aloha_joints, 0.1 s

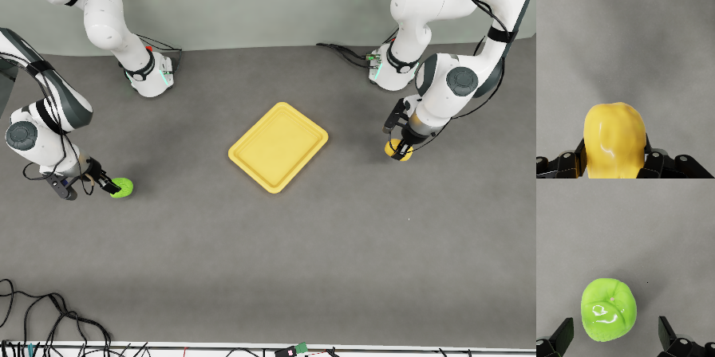R joints 102 -32 -109 -135 -48 134 73, 491 -559 81, -2 -2 -100, -67 -74 3, 88. L joints 2 -5 -12 -158 -1 154 114, 386 460 87, 0 1 -100, -83 55 1, 55. Camera 797 37 934, -34 -4 -94, 0 100 -4
[0.031, -0.094, -0.203, -2.760, -0.012, 2.683, 1.992, 0.61, 1.784, -0.565, -1.895, -2.349, -0.839, 2.332, 1.265, 0.99]

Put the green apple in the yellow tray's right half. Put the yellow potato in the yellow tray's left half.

[0.031, -0.094, -0.203, -2.760, -0.012, 2.683, 1.992, 0.16, 1.871, -0.617, -1.998, -2.338, -0.905, 2.396, 1.319, 0.99]
